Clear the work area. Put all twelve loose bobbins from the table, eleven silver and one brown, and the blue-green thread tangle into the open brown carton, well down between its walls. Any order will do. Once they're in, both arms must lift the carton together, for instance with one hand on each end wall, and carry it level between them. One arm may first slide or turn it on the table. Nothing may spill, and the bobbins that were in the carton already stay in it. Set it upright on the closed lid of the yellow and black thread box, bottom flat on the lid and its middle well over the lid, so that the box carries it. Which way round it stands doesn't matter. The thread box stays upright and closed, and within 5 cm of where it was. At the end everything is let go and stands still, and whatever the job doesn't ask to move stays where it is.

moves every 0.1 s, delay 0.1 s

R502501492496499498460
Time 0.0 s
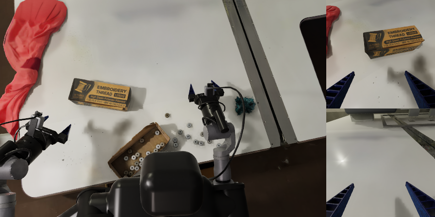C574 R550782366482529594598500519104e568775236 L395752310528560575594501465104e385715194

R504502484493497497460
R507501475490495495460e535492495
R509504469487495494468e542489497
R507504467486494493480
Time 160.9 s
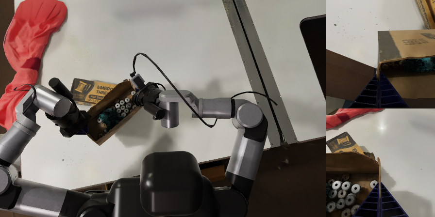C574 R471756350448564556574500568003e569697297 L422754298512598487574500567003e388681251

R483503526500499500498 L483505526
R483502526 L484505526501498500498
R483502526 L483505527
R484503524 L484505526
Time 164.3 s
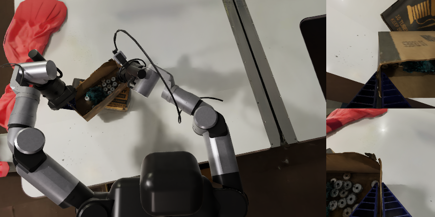C574 R453764377446564555572500570017e538709297 L405763326512599488572500569016e401687273

R502499501 L502500498
R502499501 L502499497
R502498502 L502499498
R502498502 L501500498
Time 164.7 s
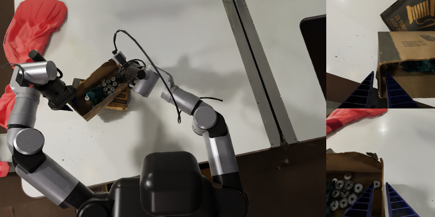C574 R452764377447565555572501569026e538709297 L405763326512599489572499569025e400687273

R503488501500500500517 L502490497499501500517
R504478499500500500517 L503481496499501500517
R507464500501500500509 L505467492499500500509
R510457499 L507458488
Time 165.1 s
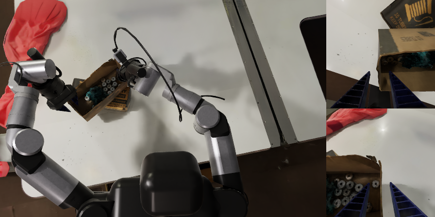C574 R454758376447565554572500570042e541705297 L405756324512599487572501570041e400684270

R521457507 L511459478
R529462513 L513465469
R528472513 L511474471
R521478510 L509481479
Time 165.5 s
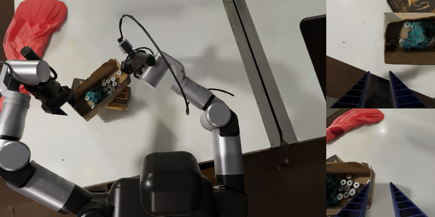C574 R464743380447565555572500570042e546699298 L410742315512599488571500570041e397678263

R510488505 L505491488e499491490
R505493503 L503497496e502493496
R501498500 L500500498
R500498500 L501499498
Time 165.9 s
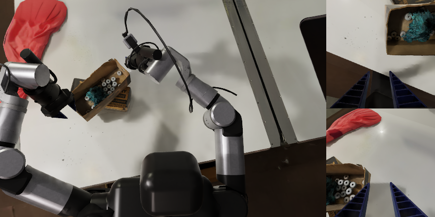C574 R466741381447564555572500570042e548698298 L411740312512599488572500570041e396675260

R501498501 L501499498
R501498501 L501499497
R501498501 L501500497
R501498500 L501500497
R501498500 L501500498
R501498500 L501500498
R501498501 L501500498
R501498501 L501500497
R501498501 L501500497
L501500498
L501500498
L501500498
L500500498
L500500498
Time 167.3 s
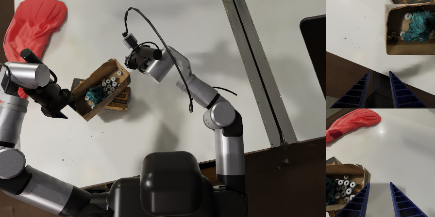C574 R466740382447564555572500569042e548697298 L411739312512599488572500569041e396675260

L501500498
L501500498
L500500498
L500500498
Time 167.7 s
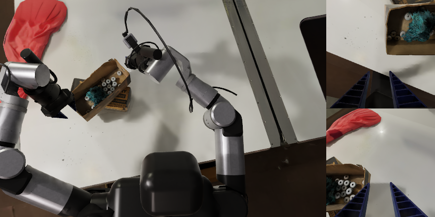C574 R466740382447564555572500569042e548697298 L411739312512599488572500569041e396675260

L501500498
L501500498
L500500498
L500500498
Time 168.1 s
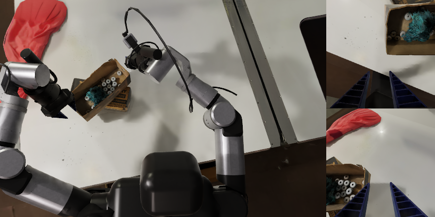C574 R466740382447564555572500569042e548697298 L411739312512599488572500569041e396675260

L501500498
L501500498
L500500498
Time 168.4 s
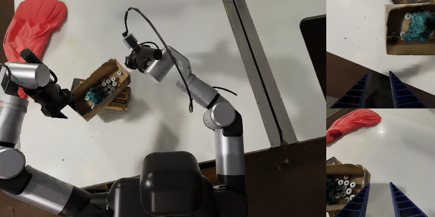C574 R466740382447564555572500569042e548697298 L411739312512599488572500569041e396675260

L500500498
L501500498
L501500498
L500500498
L500500498
L501500498
done
